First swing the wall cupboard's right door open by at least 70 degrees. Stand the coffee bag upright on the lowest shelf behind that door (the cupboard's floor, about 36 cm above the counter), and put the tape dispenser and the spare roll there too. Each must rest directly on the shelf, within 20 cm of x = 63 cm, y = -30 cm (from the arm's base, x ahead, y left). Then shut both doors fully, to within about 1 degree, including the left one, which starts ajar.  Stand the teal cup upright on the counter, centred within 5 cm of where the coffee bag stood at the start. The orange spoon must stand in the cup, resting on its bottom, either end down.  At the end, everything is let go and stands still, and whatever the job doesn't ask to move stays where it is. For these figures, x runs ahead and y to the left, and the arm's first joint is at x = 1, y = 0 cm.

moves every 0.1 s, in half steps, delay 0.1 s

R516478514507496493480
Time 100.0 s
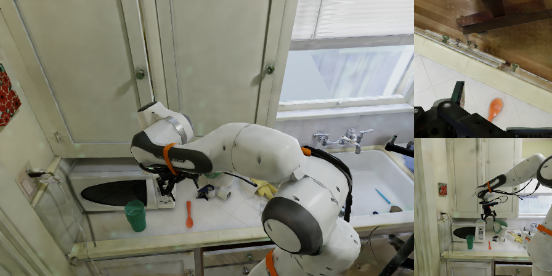C537 R485683400529594485413519454088e551601330

R533456526516490488480
R557424545527482479483
R574398553532478472494
R586380555536476468500
R588374555536474466500
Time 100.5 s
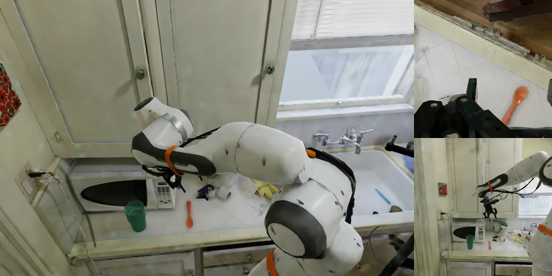C537 R492675407539592499419534451068e552602327

R590374555536474466500
R592376557536474466500
R592378557536474466500
R594380557536476466500
R594384554536476466500
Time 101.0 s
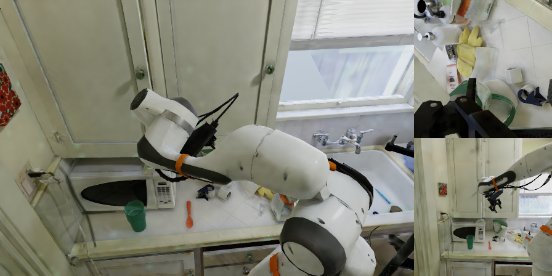C537 R507653420554579529437561451068e557603320

R596388554536474466500
R594390557538472468500
R593392561538472468500
R595392562538472468500
R595392562538470468500
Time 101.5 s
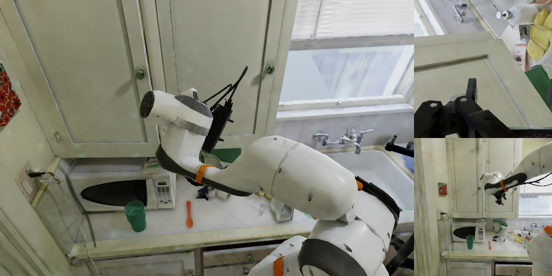C537 R522631432561557555458582461068e564605311

R594392559538470468500
R592394557538470468500
R590394555538472468500
R590396553538472468500
R585400550536472468500
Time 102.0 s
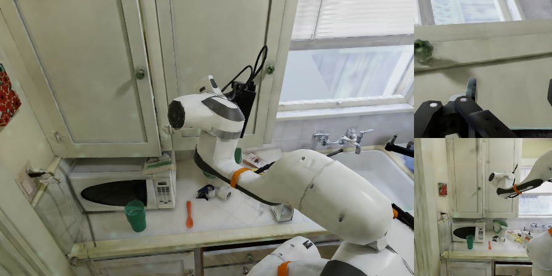C537 R539608446557525578482597482068e573611301

R581404548534474470500
R566422538527478473500
R551438528523482479500
R530464516514488486500
R513482506507494493500
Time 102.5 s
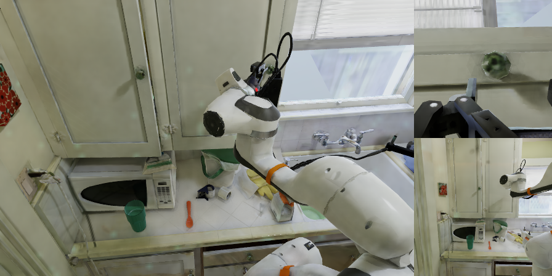C537 R551594454549503587497600498068e577614297

R504492500504498497500
R500494498
R502494498
R502496498
R502496498
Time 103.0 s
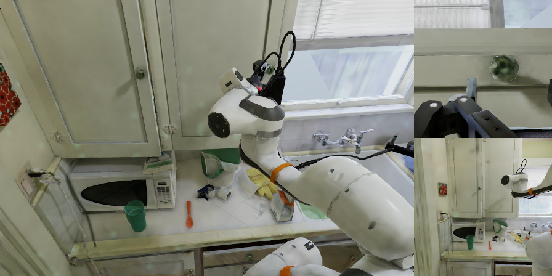C537 R552593455548501588499600499068e578615296

R502498498
hold
hold
hold
hold
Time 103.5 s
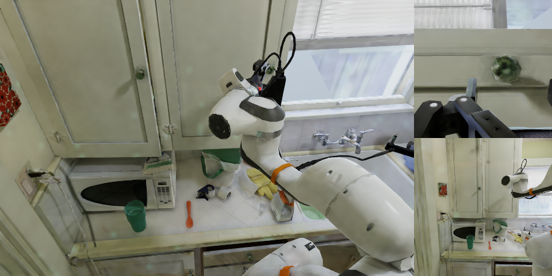C537 R552592455548500588500600500068e577615295

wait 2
R509500513
R515502528
R525502545
R531504560
R531502564
R526496566
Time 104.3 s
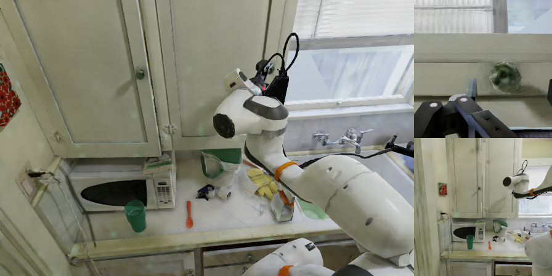C537 R556593458548499588500600501068e576614297

R517494556
R512492550
R507490539
R506490533
R505490527
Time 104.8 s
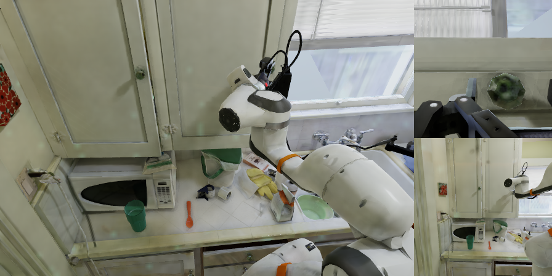C537 R559594465548500588500600500068e575611301

R504492521
R502492518500498500460
R502492518500498500460
R502492518500500500460
R502492516500500500460
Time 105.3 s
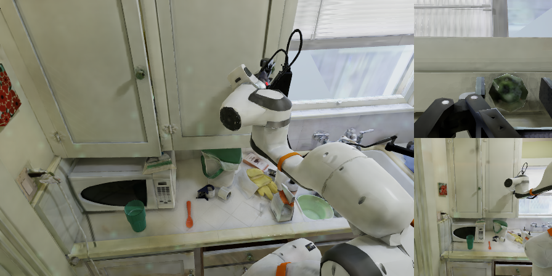C537 R559594466547500588500600500050e575611302

R500494514498500500460
R501500512498500500464
R499500508498500500464
R500500504498500500464
R499500492
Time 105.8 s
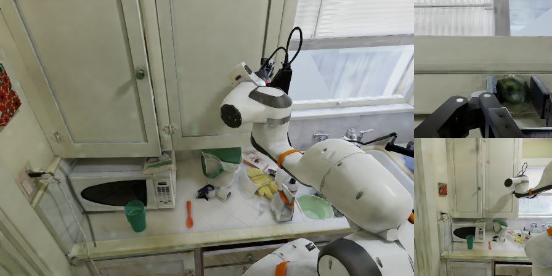C537 R560593468547500588500600500037e574610303

R498500480
R496500449500496500490
R493502421500494500490
R489502392498492500490
R483502371498490500490
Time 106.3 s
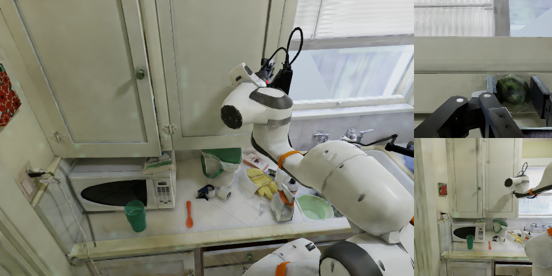C537 R559593466547500588500600500037e575612301

R478502364500490500490
R472502362500488500490
R466502363500490498490
R461502367500490498490
R455500370500490498490
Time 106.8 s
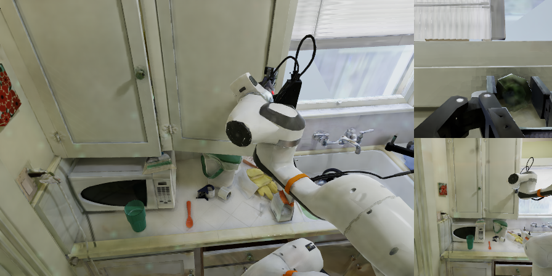C537 R557593448541501591499600500037e582622287

R451500373500490498490
R448500375500490498490
R442500378502488496490
R438500382502488496490
R435500386502488496490
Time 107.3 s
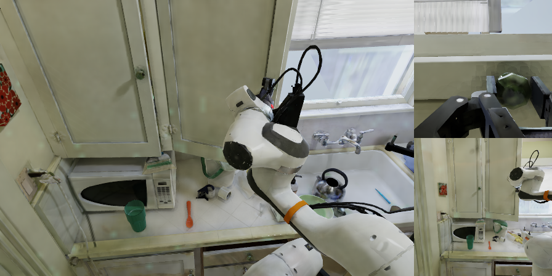C537 R550593428537501593498600499037e587635276

R429500389500488496490
R424500392500486496490
R424500396500486496490
R419500402502486496490
R417500405500486496490
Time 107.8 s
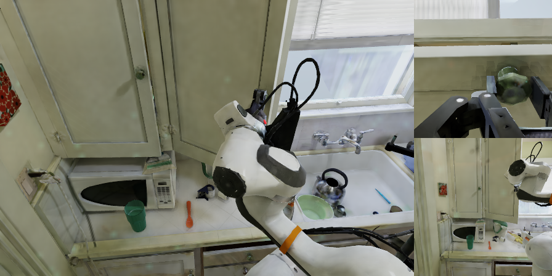C537 R541593413533501594498600500037e591644272

R416500409500486496490
R411500415501486494490
R409500419501486494490
R410500425498488496490
R408500429498488496490
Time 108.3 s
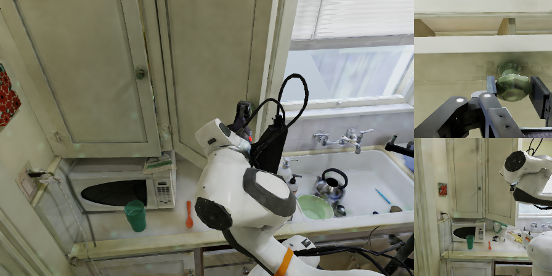C537 R527594399526499596498600501037e594649271

R407500435497490496490e499478512
R407500439497490496490e492470513
R406500445496492498490
R403500448496492500490
R405500452496494500490
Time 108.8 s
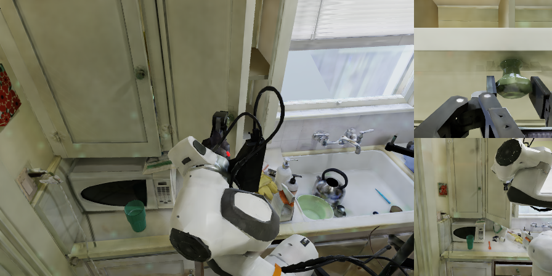C537 R509594387518498598500600502037e593646272

R402500456496494500490
R402500460496496500490
R406500465496496502490
R405500471498498502490
R406500475498500502490
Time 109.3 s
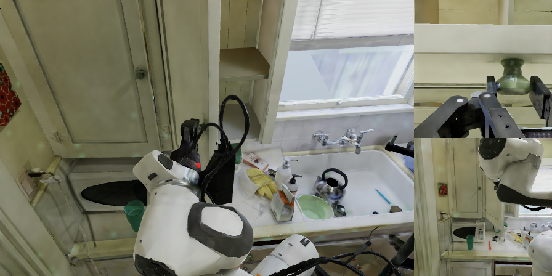C537 R493594380511499599501600501037e588640273

R410500479498500502490
R415500484
R427500489498500502490
R438500493e451466506
R452500494
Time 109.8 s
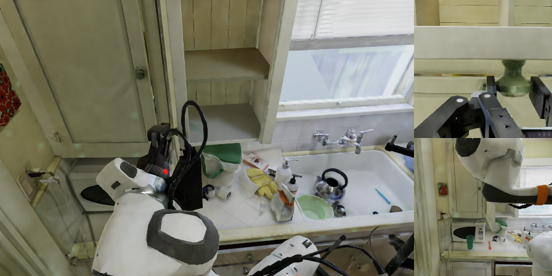C537 R476594377507499600501600501037e580633274

R462500496498502502490
R472500499
R480498500
R484498498
R486498498
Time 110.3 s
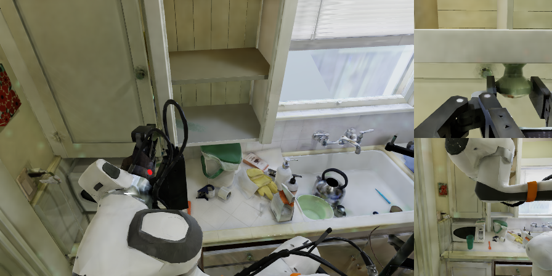C537 R469594376504500600500600500037e576629276

R492498499500506500490
R492498499500506500490
R492498499
R496498500500506500530
R500498500500506500530
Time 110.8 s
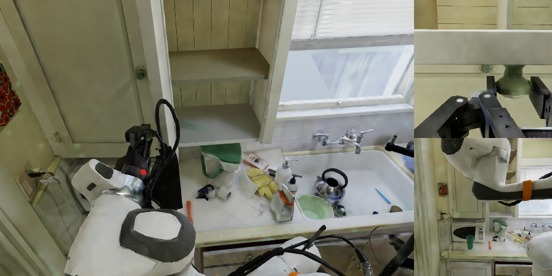C537 R466594376504500600500600500037e574628276

R502498500500506500530
R506502499500506500521
R508506499500508500512
R508506499500508500500
R508506499500506500500
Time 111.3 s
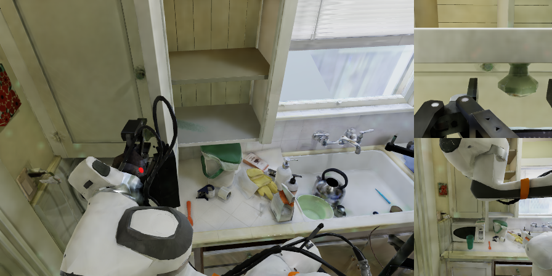C537 R465593376504500600500600500067e572627277

R508506497
R509506495
R509504493
R509502493
R507500495
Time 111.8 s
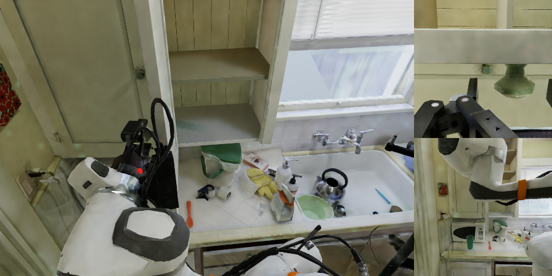C537 R465594376506500600500600500067e571628276

R504500498
hold
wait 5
R498502480
R497502455
R510510431496498502500
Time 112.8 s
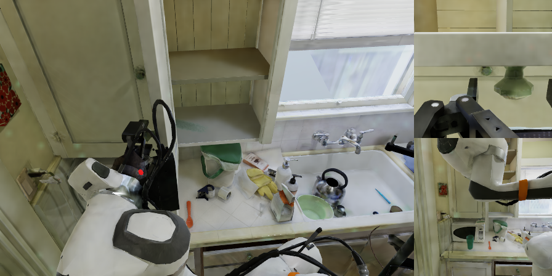C537 R466594375506500600500600500067e572629275

R522516414493496505500
R528516417491494505500
R546528435487490509500
R560540455483486510500
R574552473480484514500
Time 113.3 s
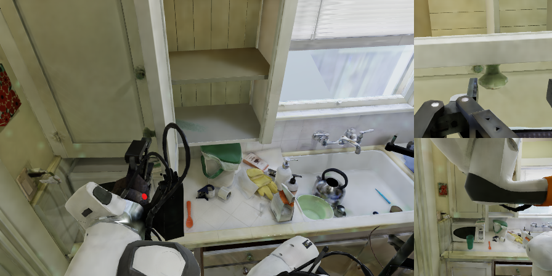C537 R470598362504505600495600495067e578633274

R564542485483488510500
R562550505480488512520
R558560523476488513520
R556568535472488515517
R551570548470488517507
